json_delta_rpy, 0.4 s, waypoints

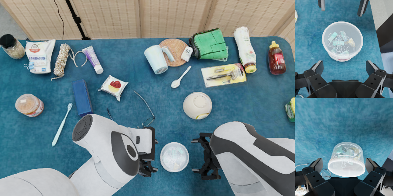R 335 -154 86, 5 53 -84, -99 -7 -10, 85. L 321 -20 85, -5 -53 -84, -99 -6 10, 85. Camera 242 -13 828, 36 5 -93, 10 -100 -2

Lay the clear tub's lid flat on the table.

{"right": {"position": {"x": -1.9, "y": 18.5, "z": -36.5}}, "left": {"position": {"x": 1.7, "y": -22.5, "z": -37.2}, "rotation": {"roll": 0.0, "pitch": -0.1, "yaw": 0.0}}}
